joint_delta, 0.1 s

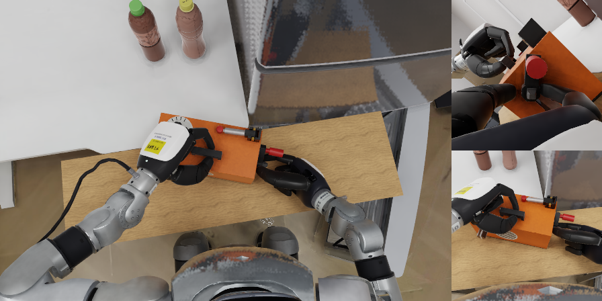R joints 24 -37 2 -24 50 44 6, 251 -67 86, 38 92 8, 65 -19 -74, 31, tips -19 100 188, -19 144 197, -18 100 111, -38 101 108, -57 106 101. L joints -19 81 -61 -30 -9 5 22, 275 47 133, 0 -78 -63, 97 -16 19, 15, tips 10 106 187, 12 137 192, 12 102 112, 31 108 109, 50 113 101. Camera 117 22 891, 21 -1 -98, -5 -100 0

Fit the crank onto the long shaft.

R527461448518512487545507i500501500m500500500r500500500l500500500 L501502498497498508495485t500500500i500500500m500500500r500500500l500500500
